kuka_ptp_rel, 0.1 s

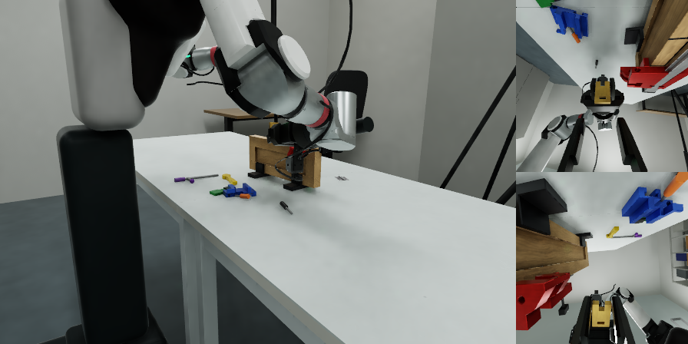R joints -27 -33 18 -80 -112 69 -5, 281 -41 159, -5 90 -43, -100 -1 10, 27. L joints -53 48 -36 -106 89 66 -51, 292 -2 237, -12 -57 -82, 99 -1 -14, 40. Camera -296 -916 328, 49 83 -25, 86 -51 0

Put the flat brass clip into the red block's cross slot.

R: GRIP(16.2)
L: GRIP(40.1)
